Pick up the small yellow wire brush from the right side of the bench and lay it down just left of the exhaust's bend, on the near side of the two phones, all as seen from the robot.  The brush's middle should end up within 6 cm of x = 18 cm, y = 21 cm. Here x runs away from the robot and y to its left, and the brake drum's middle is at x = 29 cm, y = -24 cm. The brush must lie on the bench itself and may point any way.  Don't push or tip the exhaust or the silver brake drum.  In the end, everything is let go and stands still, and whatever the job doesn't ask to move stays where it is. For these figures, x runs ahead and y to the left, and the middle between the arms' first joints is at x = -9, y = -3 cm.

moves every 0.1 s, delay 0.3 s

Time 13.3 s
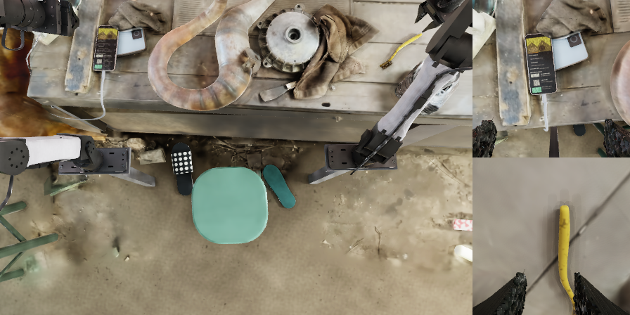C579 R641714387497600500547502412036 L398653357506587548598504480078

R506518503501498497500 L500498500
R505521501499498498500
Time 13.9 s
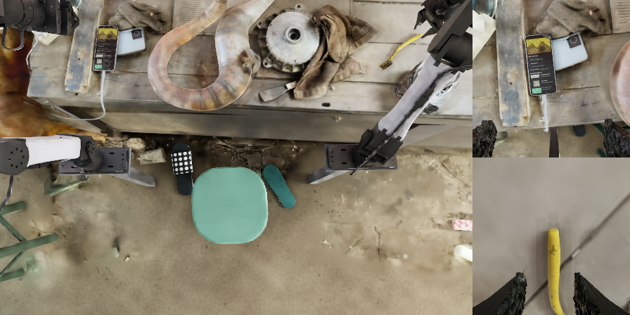C579 R643720388497600500549502413036 L398653357506587549598504480078

R503515499
R503516499
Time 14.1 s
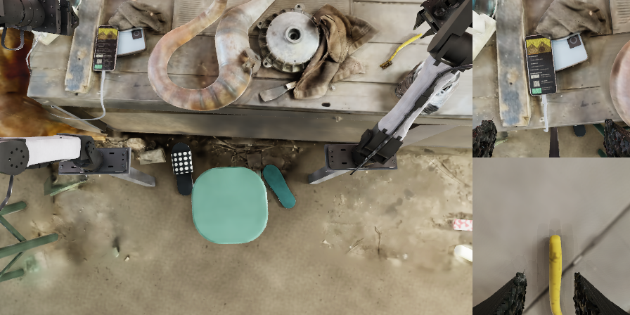C579 R643721388497600500549502413036 L398653357506587549598504480078

R503515499
R503512500
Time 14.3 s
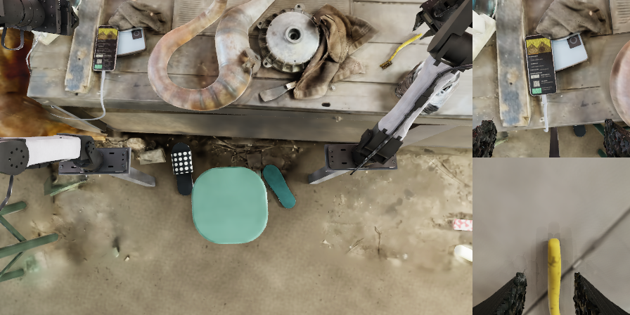C579 R644722388498600501549502413036 L398653357506587549598504480078

R503510500
R503508499
